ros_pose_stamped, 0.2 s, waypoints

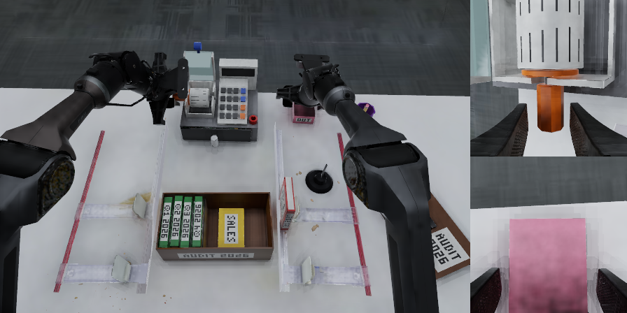R 601 -225 30, 41 -3 -91, -8 -100 0, 73. L 572 107 93, 47 -28 -84, -87 2 -50, 32. Camera 13 -38 692, 54 0 -84, 0 -100 0
right_pose: {position: {x: 0.6007, y: -0.2250, z: 0.0300}, orientation: {x: 0.977, y: -0.039, z: 0.209, w: 0.008}}
right_gripper: {position: 0.0731}
left_pose: {position: {x: 0.5718, y: 0.1073, z: 0.0931}, orientation: {x: -0.644, y: 0.710, z: -0.273, w: 0.086}}
left_gripper: {position: 0.0322}

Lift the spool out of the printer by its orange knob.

right_pose: {position: {x: 0.6039, y: -0.2243, z: 0.0225}, orientation: {x: 0.977, y: -0.035, z: 0.209, w: 0.009}}
right_gripper: {position: 0.0739}
left_pose: {position: {x: 0.5731, y: 0.1025, z: 0.0899}, orientation: {x: -0.642, y: 0.711, z: -0.274, w: 0.087}}
